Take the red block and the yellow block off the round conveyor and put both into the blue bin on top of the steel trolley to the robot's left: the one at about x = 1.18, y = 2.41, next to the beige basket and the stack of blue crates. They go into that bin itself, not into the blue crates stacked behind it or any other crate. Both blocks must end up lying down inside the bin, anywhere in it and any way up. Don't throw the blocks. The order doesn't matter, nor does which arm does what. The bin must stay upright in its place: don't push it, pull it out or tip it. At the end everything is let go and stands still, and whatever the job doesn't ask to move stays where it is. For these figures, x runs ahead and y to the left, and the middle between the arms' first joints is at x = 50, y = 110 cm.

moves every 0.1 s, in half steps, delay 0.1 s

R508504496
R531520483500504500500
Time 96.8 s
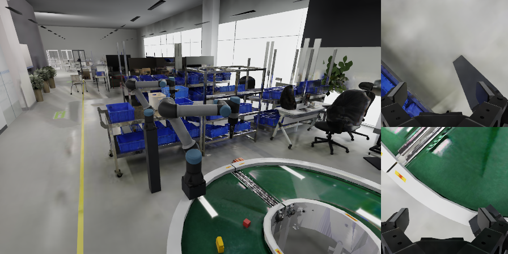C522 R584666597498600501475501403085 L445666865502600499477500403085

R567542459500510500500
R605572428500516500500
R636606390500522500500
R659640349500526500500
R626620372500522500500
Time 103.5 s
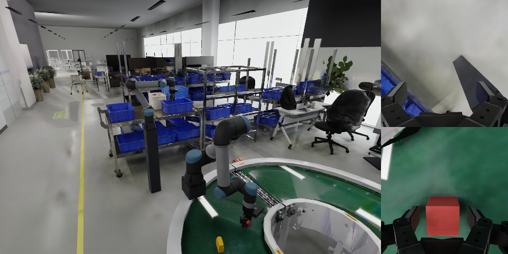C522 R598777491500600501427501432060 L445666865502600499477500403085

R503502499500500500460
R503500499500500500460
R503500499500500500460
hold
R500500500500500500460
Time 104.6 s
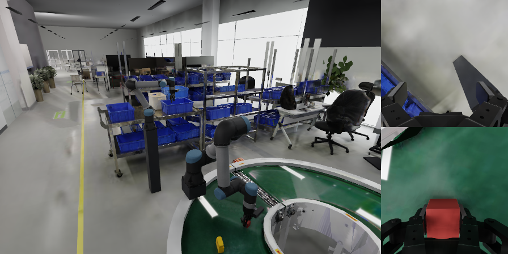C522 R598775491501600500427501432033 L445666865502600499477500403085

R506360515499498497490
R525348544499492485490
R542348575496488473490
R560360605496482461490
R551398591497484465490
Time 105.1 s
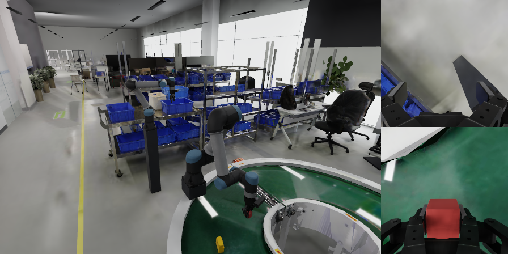C522 R602755496508600500429505430033 L445666865502600499477500403085

R558408602496482461490
R563410612496478456490
R572404626496476450490
R578396636495474446490
R563418608496480456490
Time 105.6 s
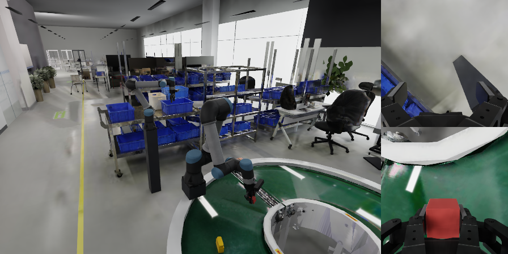C522 R611741513530595500439519423033 L445666865502600499477500403085

R563416612496478456490
R567414615496478454490
R573404628496476450490
R578396638495474446490
R560418609496480456490
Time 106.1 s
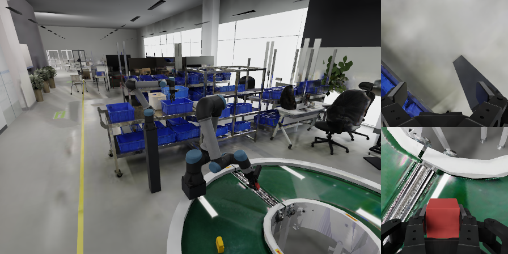C522 R622727531552585503455531416033 L445666865502600499477500403085

R561416613496480454490
R563412619497478453490
R570404629496476448490
R577396640495474446490
R558418610496480456490
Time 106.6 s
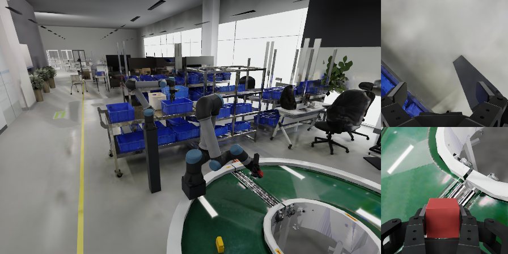C522 R633714548572569508474538411033 L445666865502600499477500403085

R558416615496480456490
R561414618496478454490
R570404629496476450490
R577396640496478450490
R560418611498482463490
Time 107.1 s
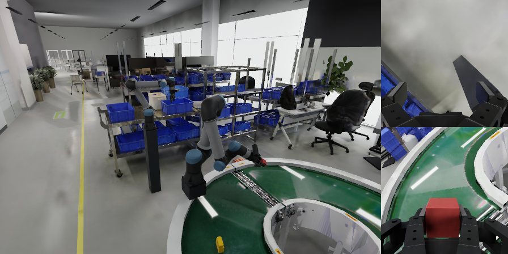C522 R643700566585550516494540408033 L445666865502600499477500403085

R561416613499484466490
R543440580499490478490
R529458556499494485490
R516474533499496491490
R509486516
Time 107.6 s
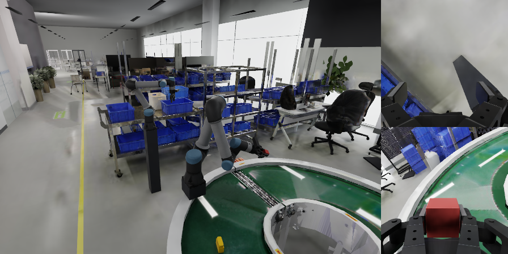C522 R650691580590539521505539408033 L445666865502600499477500403085

R506492508
R503496503
hold
hold
hold
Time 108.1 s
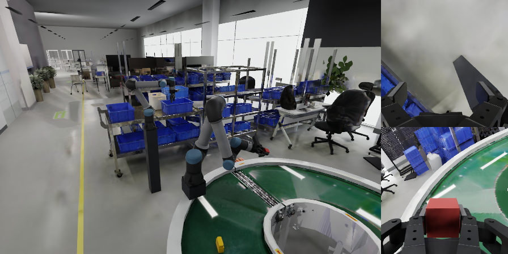C522 R651690581590538522506539408033 L445666865502600499477500403085

hold
R501500509500498500490
R504498539499490497490
R507494585498480493490
R508490644498464489490
R502486706495450484490
R487484768494434479490
R484488723495446484490
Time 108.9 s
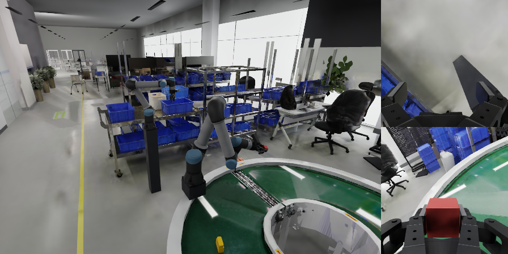C522 R652689600587533535522537410033 L445666865502600499477500403085

R462488764496436480490
R429490803498426476490
R435492748498440480490
R396494794499428477490
R414496718499446483490
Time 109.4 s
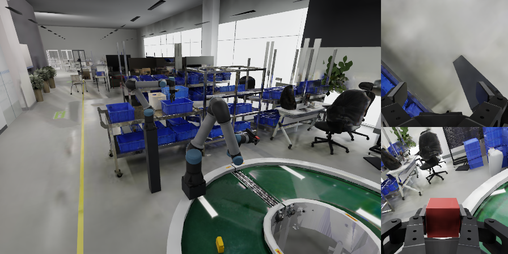C522 R645687640574525563555531423033 L445666865502600499477500403085

R368498766501434477490
R392500700501450484490
R337502751503436478490
R368502692501450484490
R308506737505434479490
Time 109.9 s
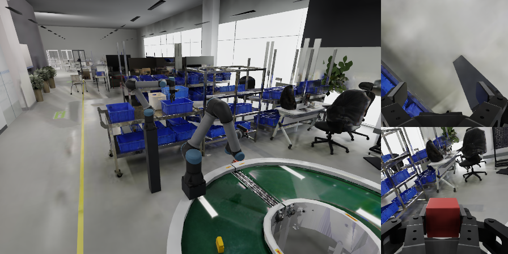C522 R626687676554518583579525444033 L445666865502600499477500403085

R344506680504450482490
R282510715507436479490
R327508661506450483490
R263512688507438479490
R314510638505452485490
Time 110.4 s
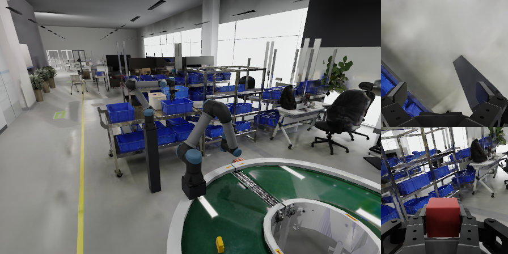C522 R599688705529512595594517470033 L445666865502600499477500403085

R257516656508442482490
R311512616507456485490
R259518625510446484490
R314514589508458488490
R272518594511450487490
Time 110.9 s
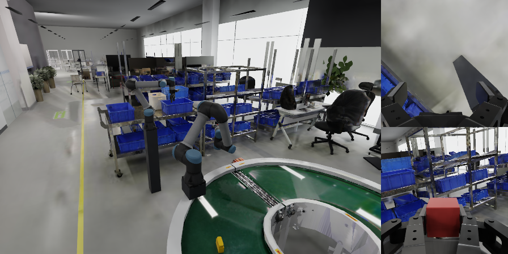C522 R567690726503506600599510496033 L445666865502600499477500403085

R249520586511448485490
R296516566508458488490
R293518557510458489490
R316516543508464490490
R350514532507470492490
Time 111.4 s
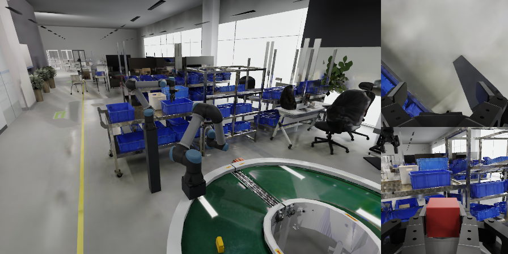C522 R535692737480502598598503519033 L445666865502600499477500403085

R394510521504480495490
R435508512503488497490
R466504506503494499490
R484502503
R494502500
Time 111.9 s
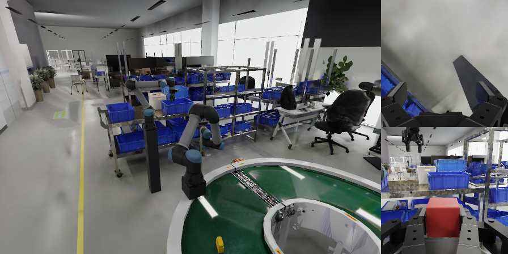C522 R522693740472500596596500528033 L445666865502600499477500403085

hold
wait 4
L503500499
L514500496499498497500
L529500491497496495500
L549500485495492490500
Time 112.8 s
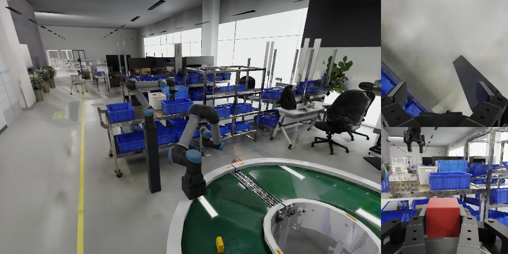C522 R522693740472500596596500528033 L445666865502600499477500403085

L573500478492488487500
L595500469489484482500
L617500461486482478500
L634498452483480475500
L652498444480478472500
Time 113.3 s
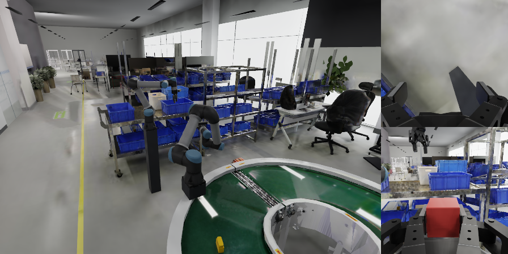C522 R522693740472500596596500528033 L458666861510599495484496401085

L666498434476476471500
L678498423472474470500
L686498413469472468500
L693498403465472467500
L695496393460472468500
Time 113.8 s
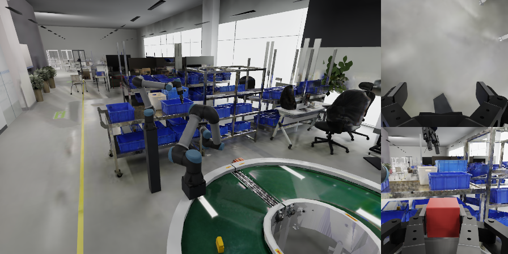C522 R522693740472500596596500528033 L483667850527595484497485401085

L696496383456474468500
L693498373451474469500
L687498365449476470500
L677500357444478471500
L666502351441482474500
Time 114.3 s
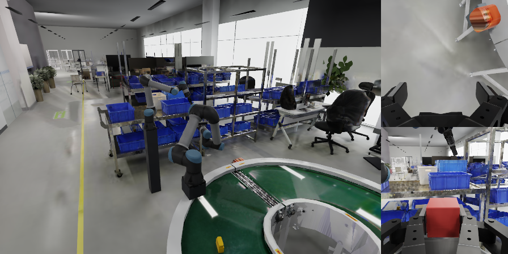C522 R522693740472500596596500528033 L512667832545583468506461408085

L652504344439486475500
L636506341437490479500
L618510337436494483500
L599514337436498485500
L580518337434500488500
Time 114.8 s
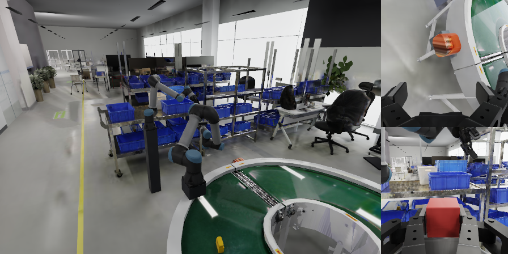C522 R522693740472500596596500528033 L534668808556564447506433426085

L561522339436504491500
L542528343437508493500
L522532349439512494500
L504538356442516497500
L487542365444518498500
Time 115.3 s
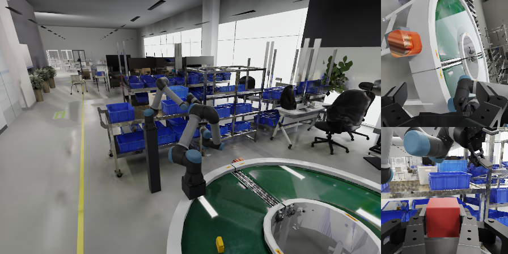C522 R522693740472500596596500528033 L542672785557540428501413451085

L471548372447522501500
L457552382451524502500
L446554391454524504500
L438556401458526505500
L433558412462526506500
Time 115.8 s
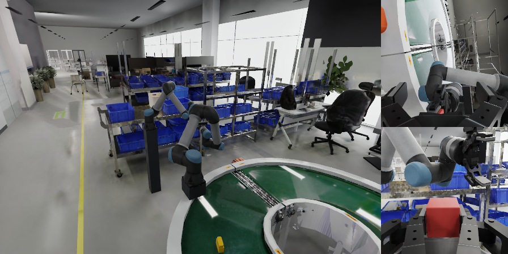C522 R522693740472500596596500528033 L536680767548520414498403476085

L429558423466526506500
L428558431471524505500
L429554442473524506500
L433550450477522505500
L440546459482520504500
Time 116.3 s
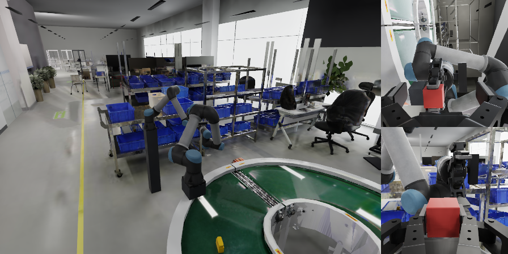C522 R522693740472500596596500528033 L526688756536506407499400493085

L448540468486516504500
L458532475489512502500
L468524481491510501500
L480516489496506501500
L488508492
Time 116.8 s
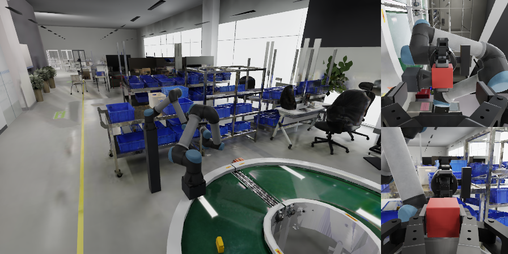C522 R522693740472500596596500528033 L519693752529501404500400499085

L493504496
L497502497
hold
hold
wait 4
L504498489500500500476
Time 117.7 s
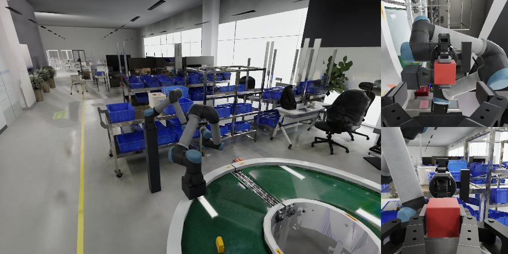C522 R522693740472500596596500528033 L518694752528500404500400500085

L508498477498500499476
L512496466498500499476
L515496461
L513496468500500500487
L513496468
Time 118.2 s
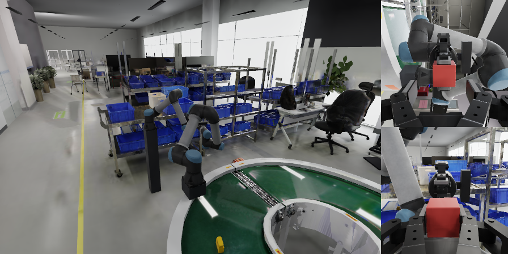C522 R522693740472500596596500528033 L519693748528500404500400500061

L512496470
L512496470
L512496470
L512498472
L511498474
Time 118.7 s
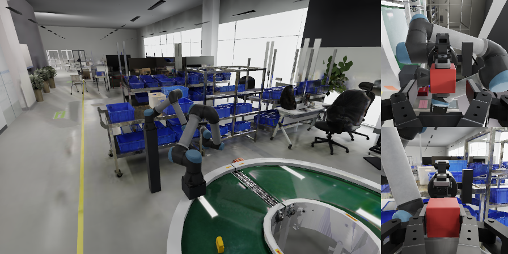C522 R522693740472500596596500528033 L521693743528500404500400500061

L510498478
L509498480
L508498482
L508498484
L508498484
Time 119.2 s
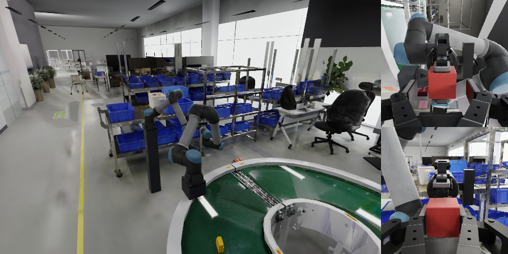C522 R522693740472500596596500528033 L522693740528500404500400500061

L507500485
L507500485
L506500487
L506500489
L506500489
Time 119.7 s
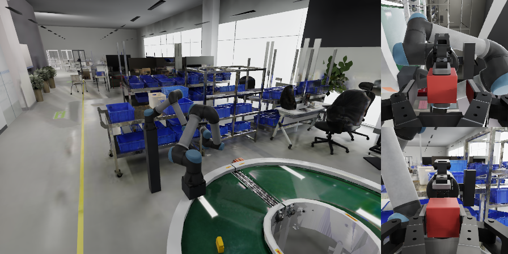C522 R522693740472500596596500528033 L523693738528500404500400500061

L505498491
L505498491
L505498491
L505500491
L505500491
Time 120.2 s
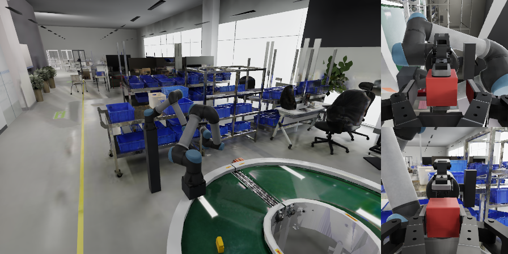C522 R522693740472500596596500528033 L523693737528500404500400500061

L505500491
L505500491
L505500491
L504500493
L504500495
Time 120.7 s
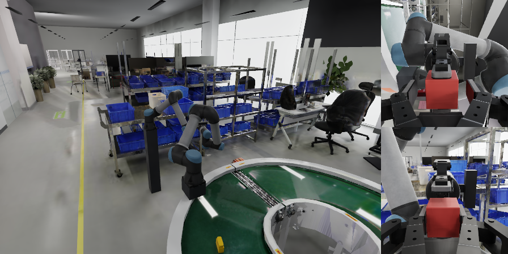C522 R522693740472500596596500528033 L523693735528500404500400500061

L503498497
L502498501500500500460
L501498503500500500460
L501498503500500500460
hold
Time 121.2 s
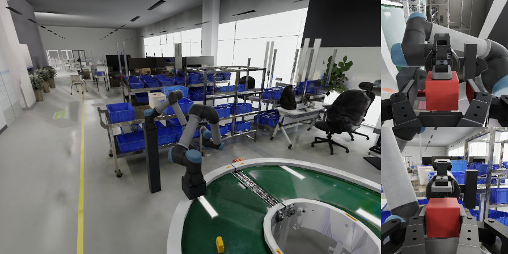C522 R522693740472500596596500528033 L524693735528500404500400500050

L501498503500500500460
L501498503500500500464
L499500502500500500467
L499500502500500500467
R498500499500498500524 L499500502498500499467
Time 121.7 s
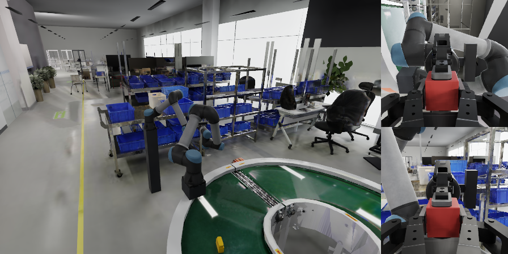C522 R522693740472500596596500528033 L524693735528500404500400500033

R498500499500498500524
R498500499500500500524
R500500500500500500524
R500500500500500500524
R500500500498500499509
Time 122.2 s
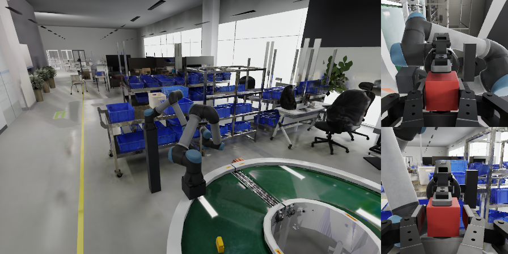C522 R522693740472500596596500528057 L524692735528500404500400500033

hold
hold
hold
hold
hold
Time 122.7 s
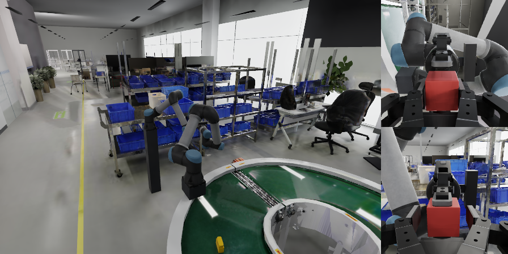C522 R522693740472500596596500528057 L524693735528499404500400501033

hold
hold
R514484484502500501528 L497484522
R529470465502500501528 L493468546
R553444436497506503528 L486444584508496501490
R574424413491512508528 L482422616516492501490
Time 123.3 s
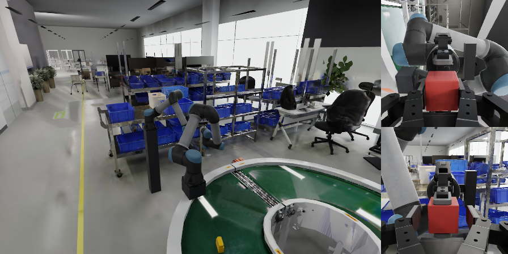C522 R524691737472500596596500528065 L523691739528500404500400500033

R588410397483520513520 L478408640528486503490
R596402385477528520500 L473400654539482505490
R575424409480524516500 L477420623533484503490
R578424408478526520500 L474420626537484504490
R581422405476530521500 L473420630541482503490
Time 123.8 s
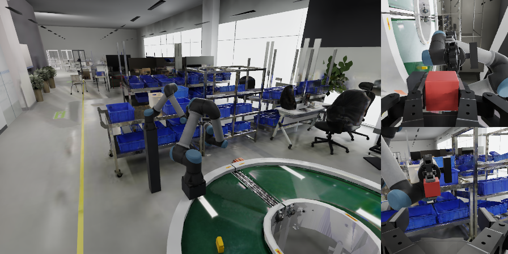C522 R536678723482508598598509517085 L521678758535515407502401485033

R590414395473534523500 L473412643546480503490
R598406385470536526500 L471404655551478505490
R575428409477530520500 L474426622539482503490
R576428405477530520500 L472424628541482503490
R579424402474532521500 L470422631543480504490
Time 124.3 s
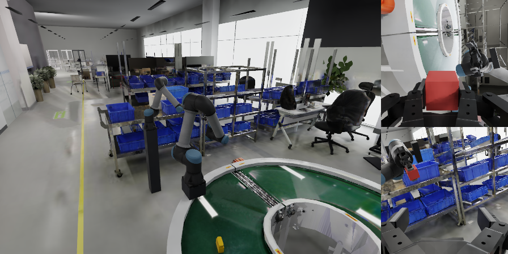C522 R549665708497520598598522499085 L518665778543536417507407464033

R589416393473534523500 L470414646547478505490
R597408383470536526500 L470406657551476505490
R574428407477528520500 L473426624539482503490
R574426405477528518500 L474420626537484502490
R578422402480526516500 L473416630535486503490
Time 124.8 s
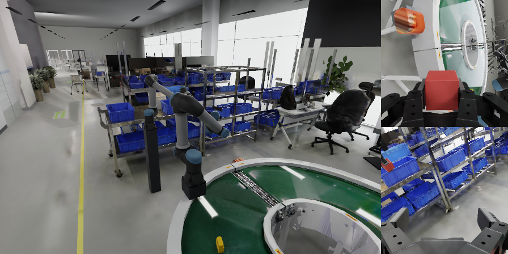C522 R561653693509533594593531480085 L515653799551554433514418445033

R562438422485520514500 L478432602527488503490
R546454444489514509500 L483450575518492502490
R528472467494508504500 L487468544511496499490
R516484484 L492482523
R509492492 L496488511
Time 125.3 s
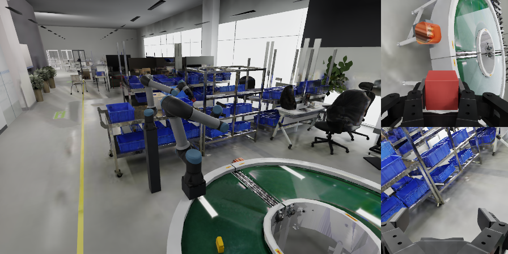C522 R568646683515540590589534470085 L512646811553562442518425437033

R507494498 L498492506
R504496499 L499494504
L499496502
hold
hold
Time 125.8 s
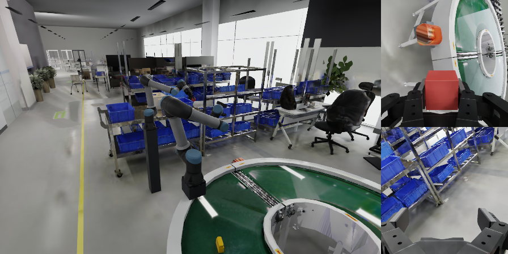C522 R569645683515540590589534470085 L512645812553562442517425436033

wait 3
L506502508502498501490
L521504537506496500490
L546506583515490501490
L570510644525486500490
L589514712535482501490
L596520784545478505490
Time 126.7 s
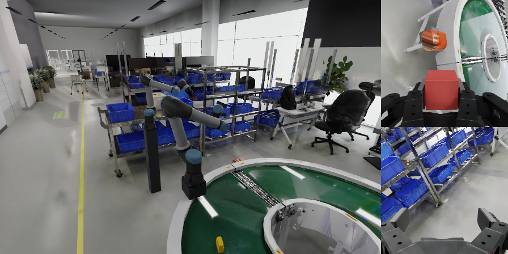C522 R569645683516540590589534470085 L518645823556565449520429432033

L574518738537482504490
L562524791541480510490
L538520720531486508490
L526528785537484515490
L512524721528488512490
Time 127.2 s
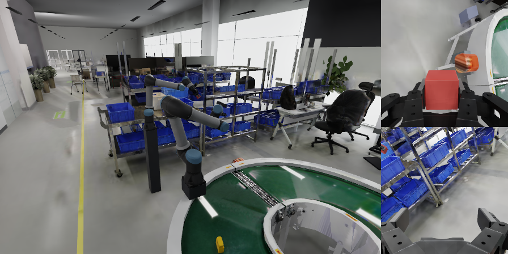C522 R569645683515540590589534470085 L528647862558575468528445421033

L491532801536486518490
L486528736526490515490
L451538815535488522490
L453532746525492519490
L409542820531490527490
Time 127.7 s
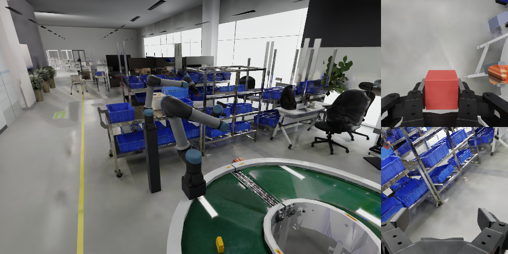C522 R569645683515540590589534470085 L527651903553584485538462416033

L421534748524494523490
L366544816527494532490
L386536742519496525490
L325548800520496534490
L357538728514496526490
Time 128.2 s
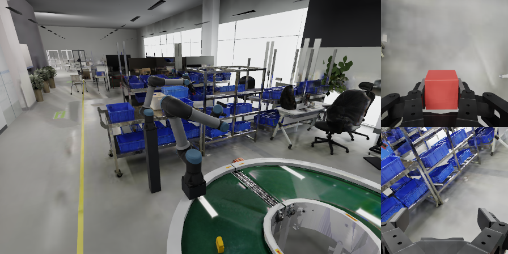C522 R569645683515540590589534470085 L511656945542591499544478413033

L389530667510498520490
L333540707510498527490
L367532658507498522490
L288546715506500532490
L325538667504500527490
